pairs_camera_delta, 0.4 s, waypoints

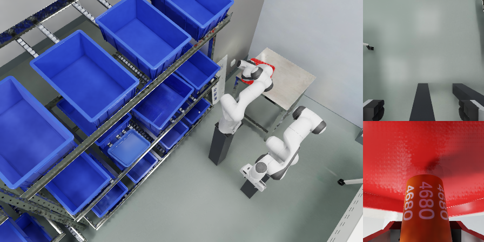R 772 -501 2628, 82 15 55, -17 -86 49, 43. L 482 423 1837, -1 50 87, -66 -65 37, 78. Camera 2126, -1 -49 -87

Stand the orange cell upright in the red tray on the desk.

R: position x=+2 y=+10 z=+22 rotation rx=+0.2 ry=+0.1 rz=+0.1 grip=-43
